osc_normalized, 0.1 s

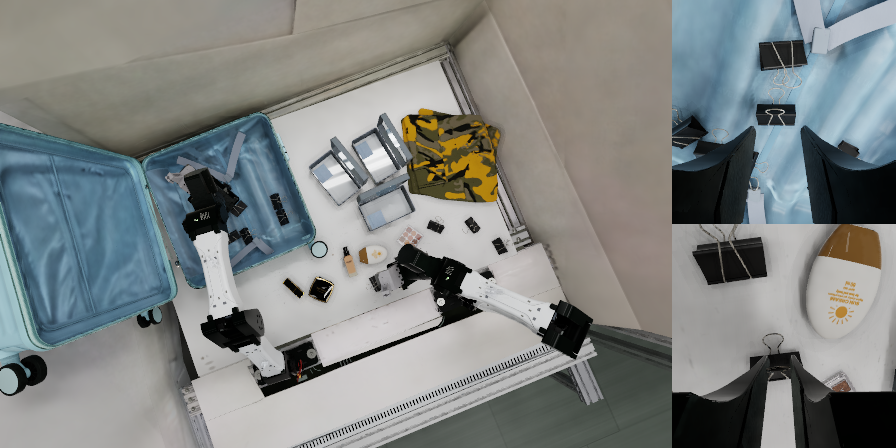R 156 -133 40, 10 50 -86, 99 -1 11, 20. L 530 287 115, 48 16 -86, 42 -90 7, 40. Camera 278 28 1061, 7 -3 -100, -36 -93 0

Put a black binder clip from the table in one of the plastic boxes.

[0.014, -0.012, 0.059, -0.007, 0.002, 0.003, 0.88, 0.000, 0.000, 0.000, 0.000, 0.000, 0.000, 0.16]
